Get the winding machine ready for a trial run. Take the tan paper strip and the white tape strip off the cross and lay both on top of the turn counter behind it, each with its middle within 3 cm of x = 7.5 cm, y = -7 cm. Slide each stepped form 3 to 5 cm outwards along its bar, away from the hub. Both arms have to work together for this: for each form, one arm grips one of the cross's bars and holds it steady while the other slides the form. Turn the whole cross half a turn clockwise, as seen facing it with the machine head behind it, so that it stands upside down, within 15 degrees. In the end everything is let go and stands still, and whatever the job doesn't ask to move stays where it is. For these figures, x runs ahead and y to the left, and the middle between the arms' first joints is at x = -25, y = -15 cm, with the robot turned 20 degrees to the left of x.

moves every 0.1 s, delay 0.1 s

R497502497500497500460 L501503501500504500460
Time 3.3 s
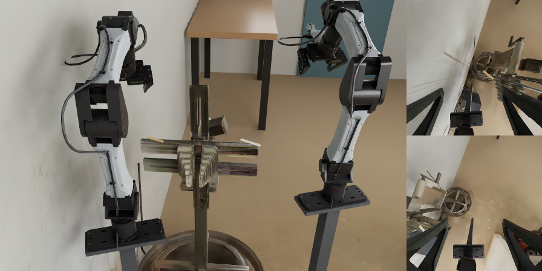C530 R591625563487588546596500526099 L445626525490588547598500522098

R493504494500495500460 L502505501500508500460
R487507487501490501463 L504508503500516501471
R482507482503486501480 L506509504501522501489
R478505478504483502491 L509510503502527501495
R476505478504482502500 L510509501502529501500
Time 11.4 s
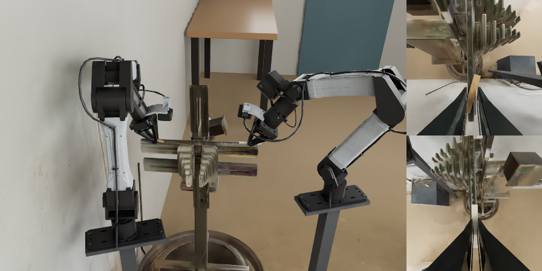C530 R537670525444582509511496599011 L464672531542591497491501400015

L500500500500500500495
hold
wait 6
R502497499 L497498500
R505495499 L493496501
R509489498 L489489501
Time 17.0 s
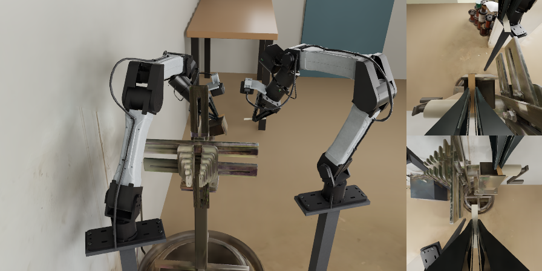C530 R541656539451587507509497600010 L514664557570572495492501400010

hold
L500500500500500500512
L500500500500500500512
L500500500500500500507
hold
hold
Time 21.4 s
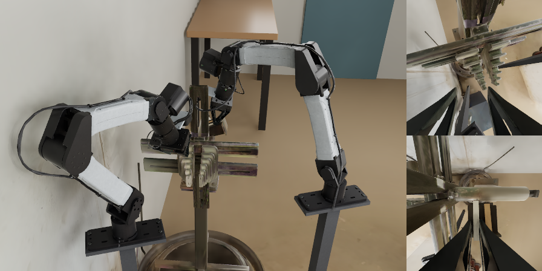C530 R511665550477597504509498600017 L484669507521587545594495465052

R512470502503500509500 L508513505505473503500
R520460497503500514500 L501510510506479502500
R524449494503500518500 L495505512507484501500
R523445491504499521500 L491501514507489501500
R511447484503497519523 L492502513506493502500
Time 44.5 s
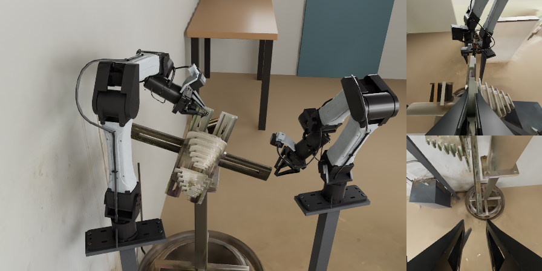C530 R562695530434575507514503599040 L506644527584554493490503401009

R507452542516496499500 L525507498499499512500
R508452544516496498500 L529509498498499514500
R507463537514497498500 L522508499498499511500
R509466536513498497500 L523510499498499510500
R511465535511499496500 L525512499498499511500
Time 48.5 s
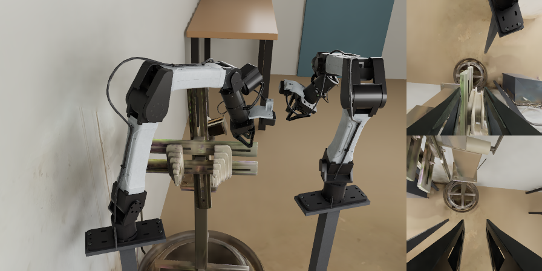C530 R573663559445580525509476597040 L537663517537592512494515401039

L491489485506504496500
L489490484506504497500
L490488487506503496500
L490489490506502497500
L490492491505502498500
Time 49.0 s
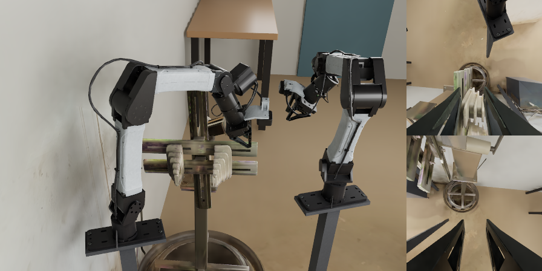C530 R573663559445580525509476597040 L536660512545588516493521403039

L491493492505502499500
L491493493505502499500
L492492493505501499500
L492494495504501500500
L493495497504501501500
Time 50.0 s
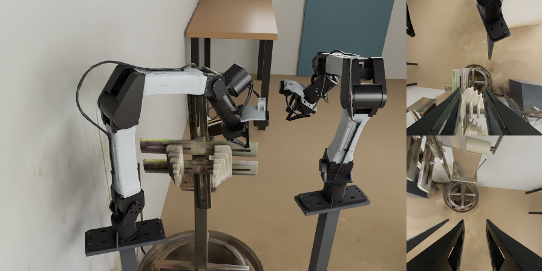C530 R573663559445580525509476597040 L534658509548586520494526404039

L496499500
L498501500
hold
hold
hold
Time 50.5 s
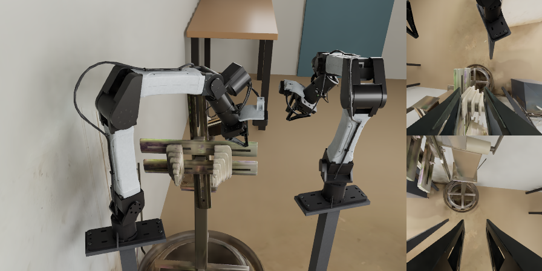C530 R573663559445580525509476597040 L533657509548585521492528404039

hold
hold
hold
hold
hold
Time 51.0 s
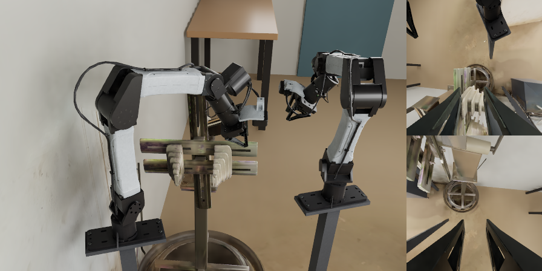C530 R573663559445580525509476597040 L533657509547585521492528404039

hold
hold
hold
hold
hold
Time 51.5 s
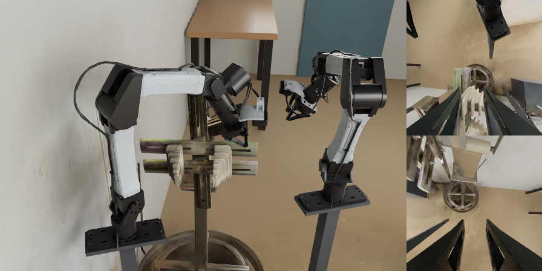C530 R573663559445580525509476597040 L533657509547585521492528404039

done
